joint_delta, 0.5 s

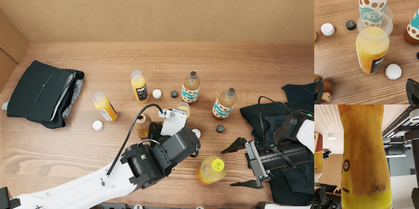R joints -18 90 45 -89 -49 42, 145 -166 149, -18 86 -47, -98 -17 6, 91. L joints -59 80 50 -21 -31 -33, 257 -5 167, 72 -19 -66, -25 -97 1, 84. Camera 49 8 752, 44 7 -89, 4 -100 -6

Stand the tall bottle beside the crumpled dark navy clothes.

R414353583458572230501 L505464500512458481501
